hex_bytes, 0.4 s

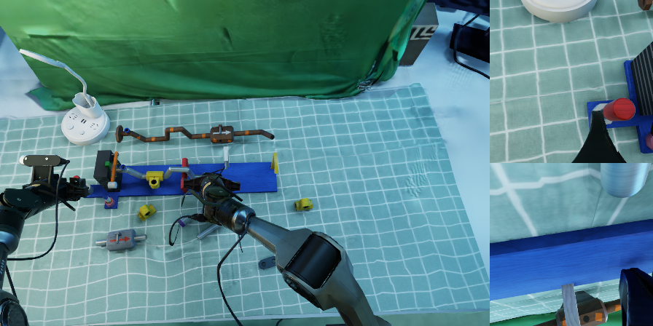R -82 870 371, -14 77 63, -99 -17 -1, 0. L -419 794 323, 4 81 58, 100 -1 -5, 42. Camera 902, 1 90 43, 100 -2 0

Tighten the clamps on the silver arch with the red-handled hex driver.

800800800800800800FFF8027EC888800800800988
